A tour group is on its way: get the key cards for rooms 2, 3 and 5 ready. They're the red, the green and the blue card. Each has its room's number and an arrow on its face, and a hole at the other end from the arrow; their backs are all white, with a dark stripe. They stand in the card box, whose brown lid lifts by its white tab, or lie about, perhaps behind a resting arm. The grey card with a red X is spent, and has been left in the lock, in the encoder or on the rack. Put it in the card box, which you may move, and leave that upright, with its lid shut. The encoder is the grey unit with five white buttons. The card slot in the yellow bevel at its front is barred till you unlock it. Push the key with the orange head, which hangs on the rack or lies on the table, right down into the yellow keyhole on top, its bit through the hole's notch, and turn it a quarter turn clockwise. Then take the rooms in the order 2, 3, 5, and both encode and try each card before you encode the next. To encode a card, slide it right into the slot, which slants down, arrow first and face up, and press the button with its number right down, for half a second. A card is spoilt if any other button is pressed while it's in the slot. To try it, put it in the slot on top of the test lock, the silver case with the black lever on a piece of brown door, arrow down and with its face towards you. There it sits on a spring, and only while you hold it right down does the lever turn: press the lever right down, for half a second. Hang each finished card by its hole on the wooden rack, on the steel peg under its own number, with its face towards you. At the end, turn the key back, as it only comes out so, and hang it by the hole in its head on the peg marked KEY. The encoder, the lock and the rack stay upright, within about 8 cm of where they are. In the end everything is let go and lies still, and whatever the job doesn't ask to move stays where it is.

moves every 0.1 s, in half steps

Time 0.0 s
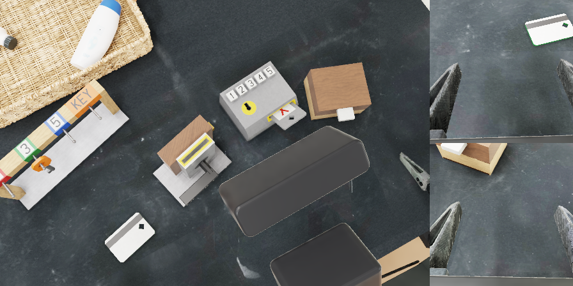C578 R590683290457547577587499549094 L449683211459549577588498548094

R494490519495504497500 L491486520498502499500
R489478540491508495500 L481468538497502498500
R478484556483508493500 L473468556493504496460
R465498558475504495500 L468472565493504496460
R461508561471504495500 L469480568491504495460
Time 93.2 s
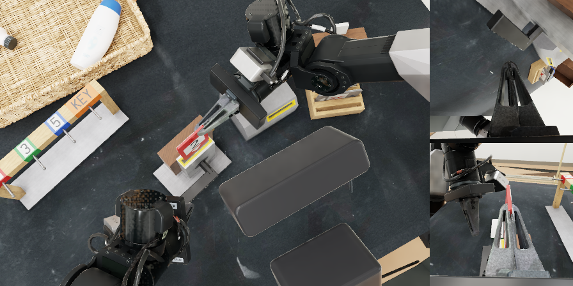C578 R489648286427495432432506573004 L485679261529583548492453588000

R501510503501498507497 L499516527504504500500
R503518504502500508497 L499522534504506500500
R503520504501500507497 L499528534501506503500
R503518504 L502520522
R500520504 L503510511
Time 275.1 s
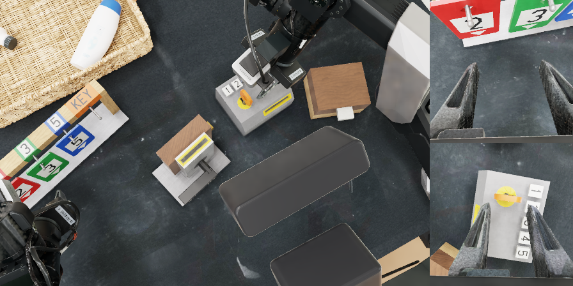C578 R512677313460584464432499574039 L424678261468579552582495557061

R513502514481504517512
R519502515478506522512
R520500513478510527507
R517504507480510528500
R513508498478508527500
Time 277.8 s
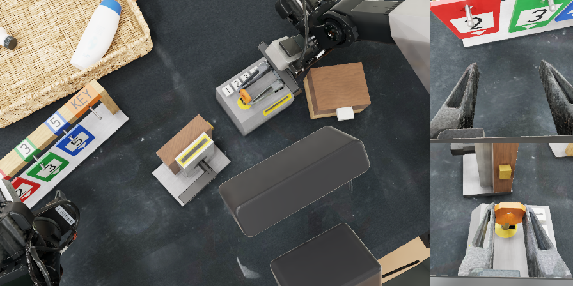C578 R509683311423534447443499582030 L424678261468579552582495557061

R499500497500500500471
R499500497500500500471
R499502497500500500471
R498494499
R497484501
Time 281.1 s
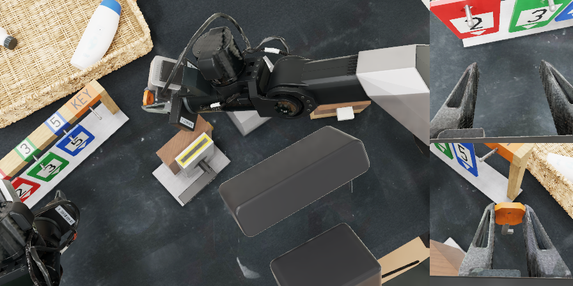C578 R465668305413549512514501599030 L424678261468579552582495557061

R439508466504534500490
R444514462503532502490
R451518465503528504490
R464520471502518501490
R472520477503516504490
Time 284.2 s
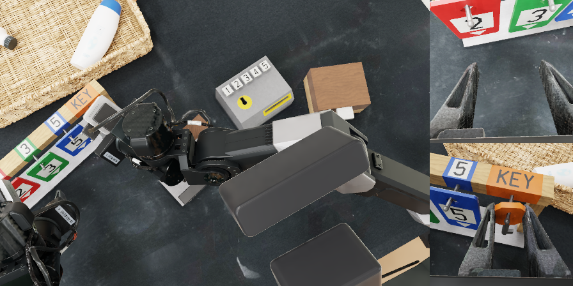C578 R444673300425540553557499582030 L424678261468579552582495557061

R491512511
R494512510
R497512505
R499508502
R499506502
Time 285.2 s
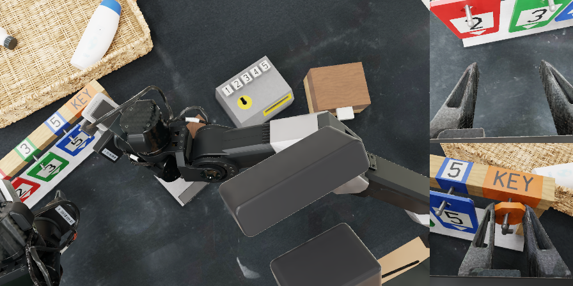C578 R443674302425541553557499582030 L424678261468579552582495557061

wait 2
R501500498500500500514
R500500500500500500510
R500500500500500500507
R500500500
hold
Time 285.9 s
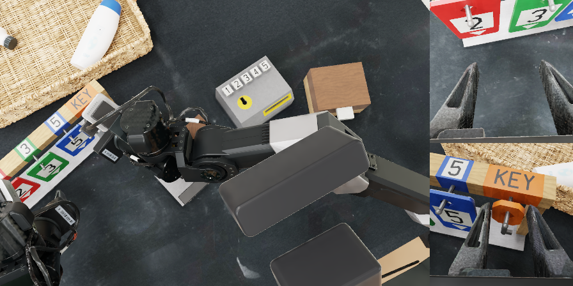C578 R443675302425541553557498582039 L424678261468579552582495557061

hold
R505496496
R512492491
R525484484
R534472476
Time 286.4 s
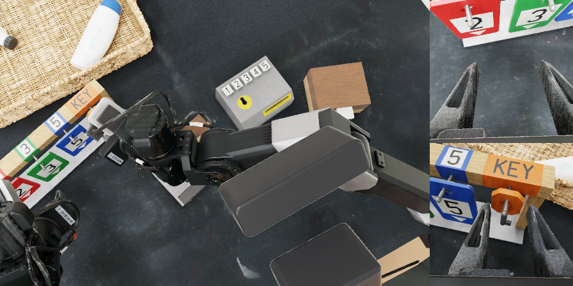C578 R446675300426542553557498582039 L424678261468579552582495557061

R521450479
R502432488503502504500
R515444518499502497500
R535470540497498489500
R547482556497500485500
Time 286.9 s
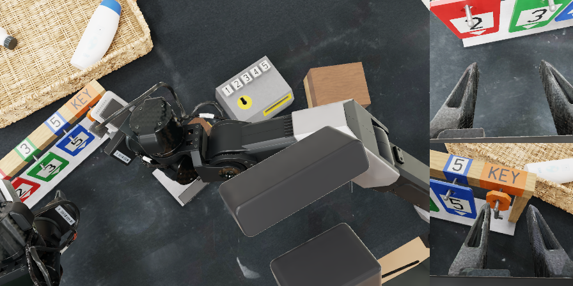C578 R452667301428546552557495582039 L424678261468579552582495557061

R553484564495500488500
R555488558494498490500
R558494560497498489500
R560490556496498491500
R564490554495496493500
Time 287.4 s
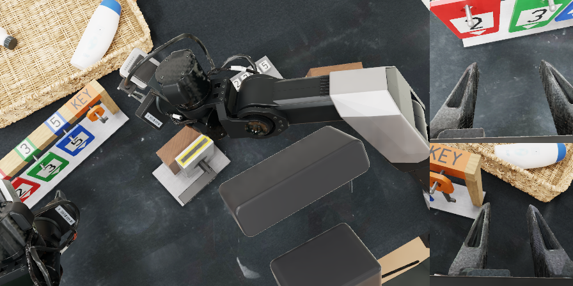C578 R464667314432556547553494584039 L424678261468579552582495557061

R564488554494496494500
R566484553496498495500
R566482550496498495500
R565484548496496495500
R567484549498496495500
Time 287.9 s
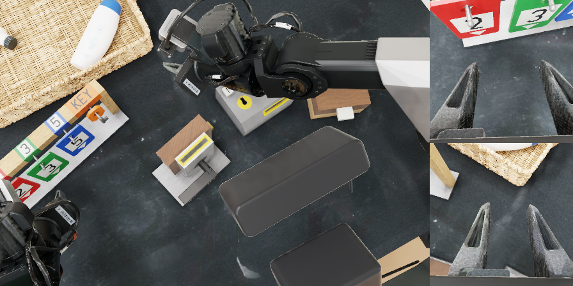C578 R479666325433562541549495587039 L424678261468579552582495557061

R568488547499498493500
R568488547498498492500
R566494546498498492500
R565496548499500493500
R566500546499500493500
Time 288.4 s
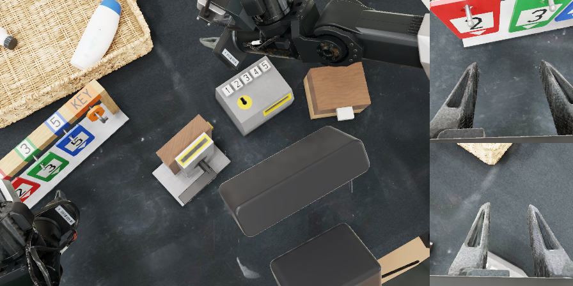C578 R494666336436567538547494588039 L424678261468579552582495557061

R564506545501500494500
R563510547501502494500
R562512544
R562510544
R558510539504502497500
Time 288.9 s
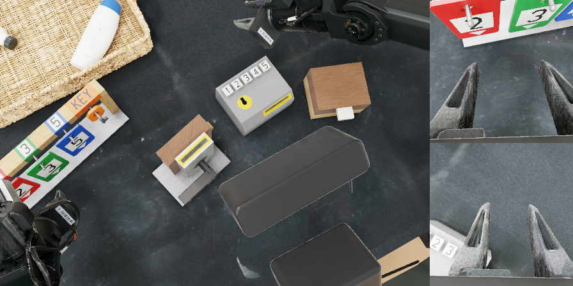C578 R509670347439570538546493588039 L424678261468579552582495557061

R549506535
R538506526
R526502519
R522502514
R519500511
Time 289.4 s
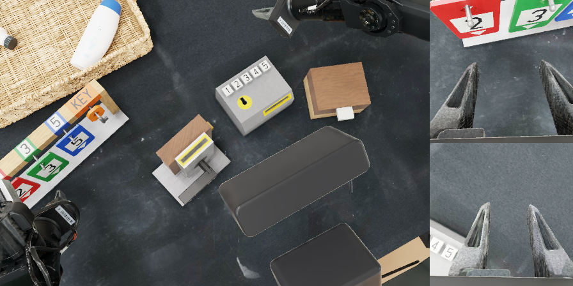C578 R517671352440570539547492588039 L424678261468579552582495557061

R519502511503498499500
R516500509
R516500509501500498500
R514500508
R514500508
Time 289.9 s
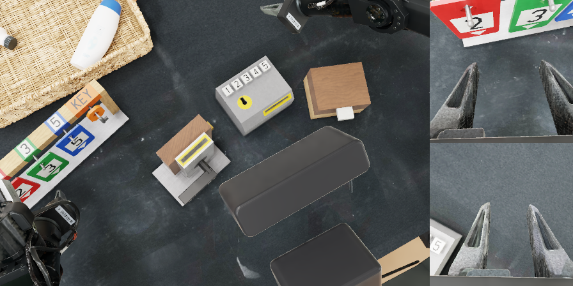C578 R520672354440570539546491588039 L424678261468579552582495557061

R512500507
R507498504
hold
hold
hold
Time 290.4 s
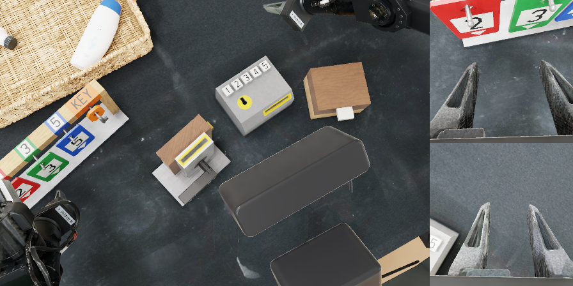C578 R521672355440570539546491588039 L424678261468579552582495557061

hold
hold
hold
hold
hold
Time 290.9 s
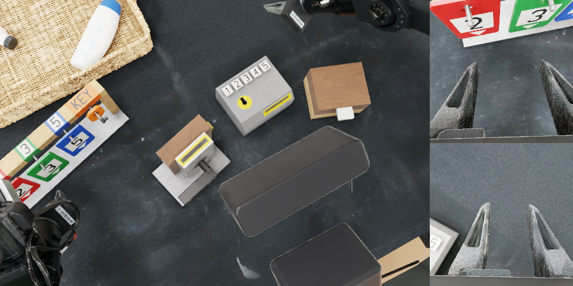C578 R521671354440570539546490588039 L424678261468579552582495557061

hold
hold
hold
hold
hold
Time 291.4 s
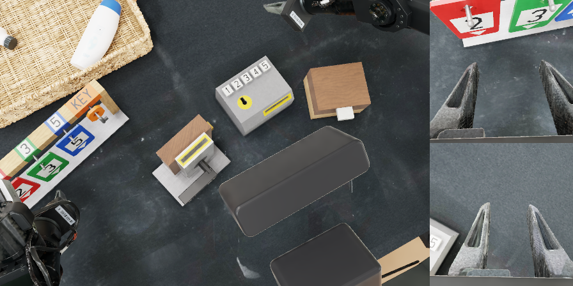C578 R521671354440570539546490588039 L424678261468579552582495557061

done
